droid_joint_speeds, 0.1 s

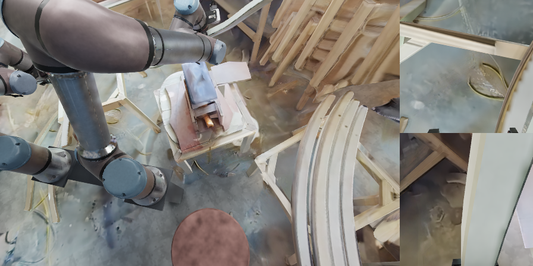R joints 68 -64 105 -162 -82 -124, 717 -330 624, 52 -5 -85, -83 -27 -49, 26. L joints 85 -98 142 -148 -85 -46, 397 347 587, 26 7 -96, -65 75 -12, 63. Camera -30 -523 1264, 36 17 -92, 21 -97 -10

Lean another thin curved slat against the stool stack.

[-0.13, 0.52, -0.59, -0.18, -0.29, -0.34, 1.00, 0.15, 0.94, 0.20, -1.50, 0.23, 0.55, 0.28]
